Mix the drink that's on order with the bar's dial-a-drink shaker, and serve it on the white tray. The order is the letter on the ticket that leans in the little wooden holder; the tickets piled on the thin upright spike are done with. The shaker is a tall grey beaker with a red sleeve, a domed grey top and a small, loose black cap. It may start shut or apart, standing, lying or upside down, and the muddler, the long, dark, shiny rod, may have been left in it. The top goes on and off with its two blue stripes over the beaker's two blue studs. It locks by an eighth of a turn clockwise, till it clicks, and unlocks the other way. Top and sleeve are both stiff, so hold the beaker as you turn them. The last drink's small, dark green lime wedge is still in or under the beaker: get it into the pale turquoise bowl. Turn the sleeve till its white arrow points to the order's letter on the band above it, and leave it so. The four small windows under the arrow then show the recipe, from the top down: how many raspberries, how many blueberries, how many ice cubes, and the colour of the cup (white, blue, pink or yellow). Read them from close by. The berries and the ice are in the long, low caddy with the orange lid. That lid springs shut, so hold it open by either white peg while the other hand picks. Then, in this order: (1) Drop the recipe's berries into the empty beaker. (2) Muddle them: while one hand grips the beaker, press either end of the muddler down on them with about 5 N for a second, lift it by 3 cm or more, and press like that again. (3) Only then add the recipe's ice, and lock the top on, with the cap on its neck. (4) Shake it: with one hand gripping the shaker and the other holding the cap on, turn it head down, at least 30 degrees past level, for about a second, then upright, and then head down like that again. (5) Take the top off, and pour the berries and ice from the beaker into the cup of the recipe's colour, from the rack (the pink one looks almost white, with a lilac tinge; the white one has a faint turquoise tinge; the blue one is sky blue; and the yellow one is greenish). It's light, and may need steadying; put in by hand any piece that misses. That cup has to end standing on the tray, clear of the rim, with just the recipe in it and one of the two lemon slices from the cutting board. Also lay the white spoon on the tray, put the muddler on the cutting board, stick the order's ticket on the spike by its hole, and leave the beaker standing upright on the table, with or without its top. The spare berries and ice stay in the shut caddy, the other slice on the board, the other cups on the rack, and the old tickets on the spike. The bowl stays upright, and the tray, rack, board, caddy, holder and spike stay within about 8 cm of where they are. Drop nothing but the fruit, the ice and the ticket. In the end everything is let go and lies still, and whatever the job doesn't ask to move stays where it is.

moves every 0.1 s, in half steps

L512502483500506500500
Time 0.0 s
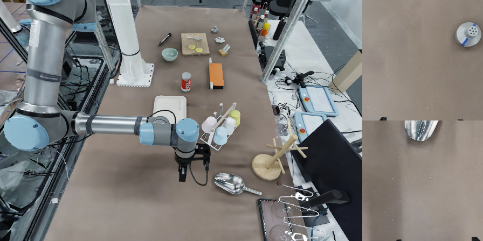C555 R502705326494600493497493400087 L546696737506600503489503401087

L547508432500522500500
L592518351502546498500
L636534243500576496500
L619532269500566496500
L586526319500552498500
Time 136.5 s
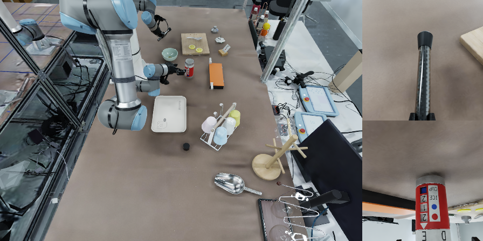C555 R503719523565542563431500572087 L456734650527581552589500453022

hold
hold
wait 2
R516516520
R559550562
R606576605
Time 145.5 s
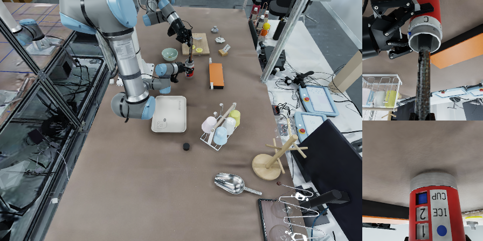C555 R519730539565543563431500572068 L517685535558558443570501572022

L495612509
L495562507
L496532502
L496516500
L498508500
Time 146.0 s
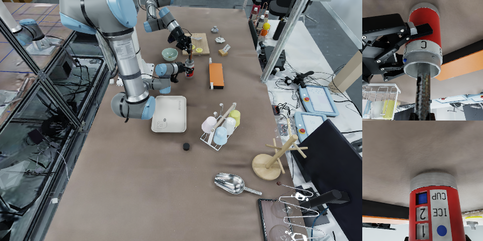C555 R519730539565543563431500572068 L517695536558558443570501572022

L498504498
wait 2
L498502498
L498504498
L498506498
L498506498
L498508498
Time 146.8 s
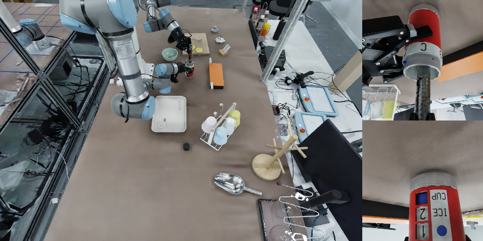C555 R519730539565543563431500572068 L517696536558558443570500572022

L498508498
L498508498
L498506498
L498506498
L498506498
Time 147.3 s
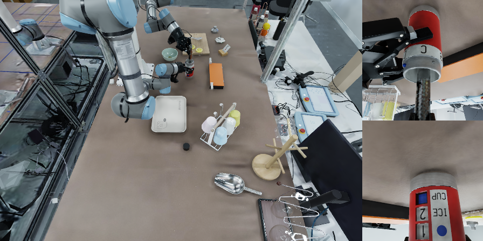C555 R519730539565543563431500572068 L517698536558558443570500572022

L498508498
L498508498
L498508498
L498508498
L498508498
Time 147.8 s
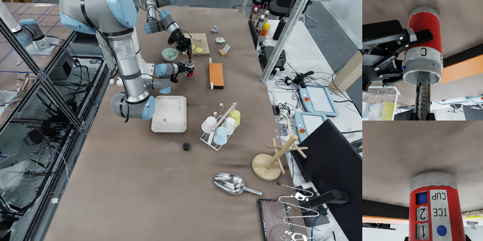C555 R519730539565543563431500572068 L517699536558558443570501572022

L498508500
L500500500
hold
L500498500
L500496500
L500494500
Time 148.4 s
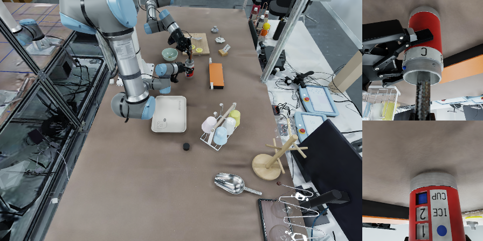C555 R519730539565543563431500572068 L517699536558558443570501572022

L500494500
L500494500
L500496500
hold
L500502500
L500504500
L500506500
L500506500
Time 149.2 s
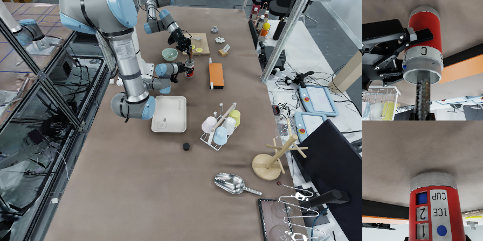C555 R519730539565543563431500572068 L517698536558558443570501571022

L500504500
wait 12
L500486500
L500470500
L500444500
L502420500
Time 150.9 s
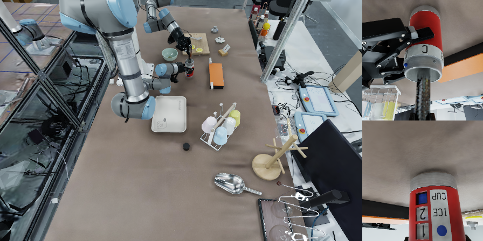C555 R519730539565543563431500572068 L516696536558558443570500571022

L504438502
L504462500
L504488500
L502506500
L502510500
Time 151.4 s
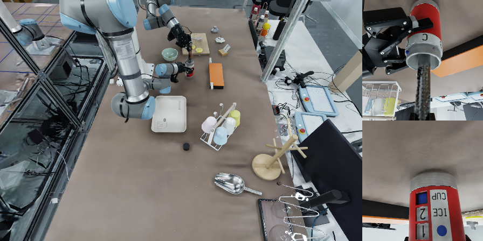C555 R519730539565543563431500572068 L516691536558558443570500571022

L502514500
L502516500
L502516500
L502516502
L502516502
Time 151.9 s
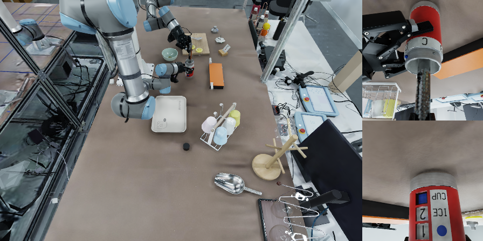C555 R519730539565543563431500572068 L517694535558558443570501571022

L502514502
L502514502
L500512502
L500510500
L500508500
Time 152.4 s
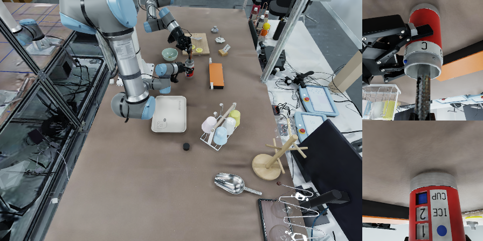C555 R519730539565543563431500572068 L517696536558558443570501571022

L502508500
L502508500
L502506500
L502506500
L500506500
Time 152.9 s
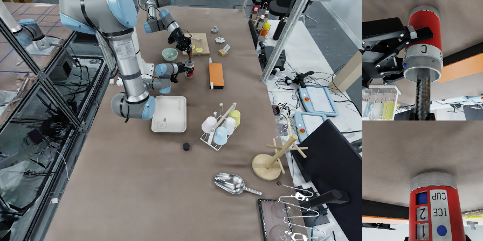C555 R519730539565543563431500572068 L517697536558558443570500571022

L500506500
L500506500
L502506500
L502506502
L502504502
